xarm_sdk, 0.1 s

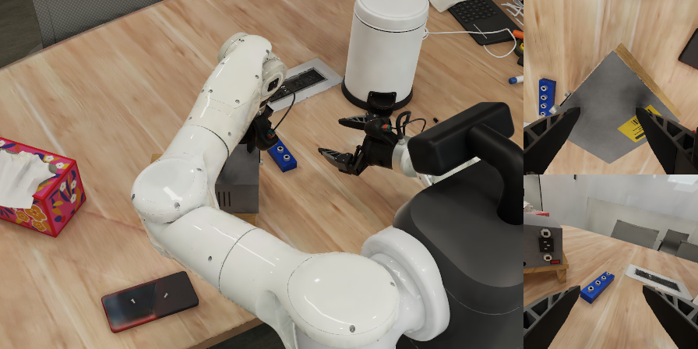R 510 -213 117, 91 33 -26, 39 -90 22, 81. L 525 24 174, 19 4 -98, -18 98 1, 73. Camera -272 488 1072, 58 -38 -72, -55 -84 1
right.set_servo_cartesian([509.6, -212.5, 116.6, 140.2, -70.4, 61.4])
right.set_gripper_position(850)
left.set_servo_cartesian([524.9, 24.5, 173.6, 179.5, 11.5, -169.8])
left.set_gripper_position(767)

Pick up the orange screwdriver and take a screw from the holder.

left.set_servo_cartesian([529.5, 26.4, 177.6, 179.9, 12.2, -169.2])
left.set_gripper_position(778)
